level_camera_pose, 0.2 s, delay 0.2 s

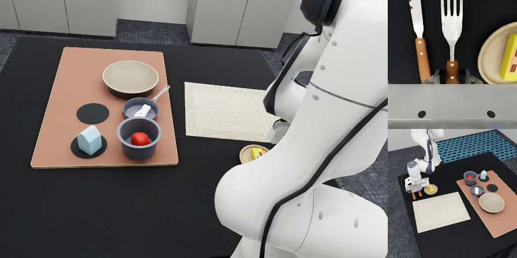R 424 668 655, 0 100 -1, -99 0 -13, 18. Camera 727, 10 69 72, 99 -15 0
R606667414500600499401500487018

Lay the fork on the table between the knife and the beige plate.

R608676405500600500401500486000
